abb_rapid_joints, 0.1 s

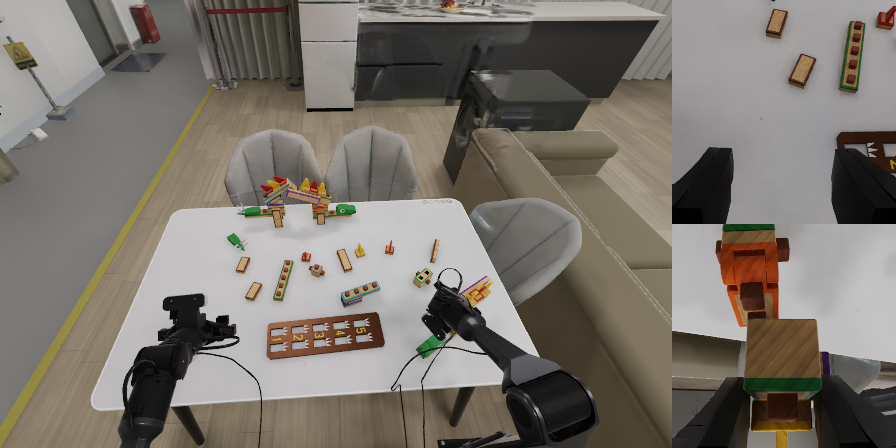R joints 14 88 -52 -51 53 -74, 330 -349 146, 38 -55 -74, 86 50 7, 31. L joints 3 55 -46 -1 43 1, 270 302 234, 68 3 -73, 3 -100 -1, 52. Camera -68 23 907, 69 -3 -72, -5 -100 0
T_ROB_R: MoveAbsJ [14.0,87.7,-51.6,-50.8,53.3,-74.3], vmax, fine, tool0;
T_ROB_R: g_MoveTo 31.3;
T_ROB_L: MoveAbsJ [3.2,54.7,-45.9,-0.6,42.9,0.8], vmax, fine, tool0;
T_ROB_L: g_MoveTo 51.6;

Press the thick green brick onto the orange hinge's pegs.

T_ROB_R: MoveAbsJ [14.9,88.7,-49.2,-55.4,55.9,-71.5], vmax, fine, tool0;
T_ROB_R: g_MoveTo 0.1;
T_ROB_L: g_MoveTo 52.0;
